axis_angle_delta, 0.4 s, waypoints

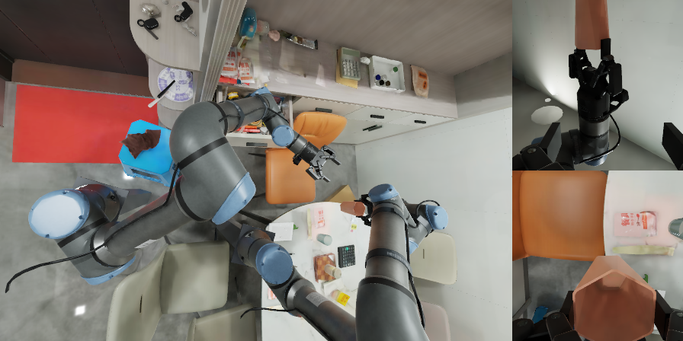R 293 -682 361, 0 0 -100, -92 -39 0, 65. L 391 -487 400, -34 -92 21, 94 -35 0, 88. Camera 143 60 1086, 19 -30 -94, 29 -89 34

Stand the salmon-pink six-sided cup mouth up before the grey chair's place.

right position: -19.0 -10.8 -10.5; rotation: 0.00 0.00 -1.00 20.3; gripper: 4.2
left position: 0.0 0.0 0.0
